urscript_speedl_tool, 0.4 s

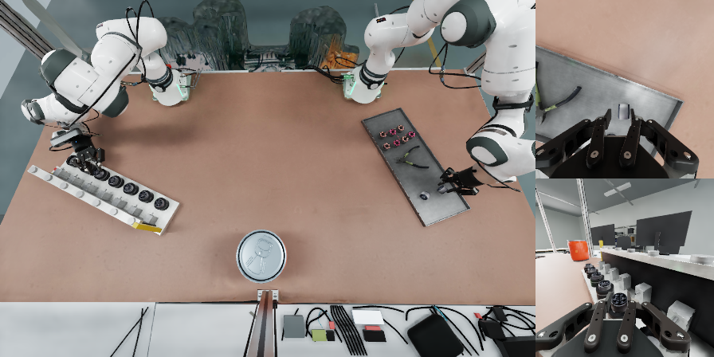R -802 867 348, 49 21 -85, -87 0 -50, 35. L 778 900 273, 1 100 1, 64 0 -77, 43. Camera 943, -2 94 33, 100 2 0

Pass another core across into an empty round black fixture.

speedl(in_tool([0.000, 0.000, 0.001, 0.00, 0.00, 0.00]), a=5) # right
rq_move(255) # right
speedl(in_tool([0.000, 0.001, 0.001, 0.00, 0.00, 0.00]), a=5) # left
rq_move(130) # left
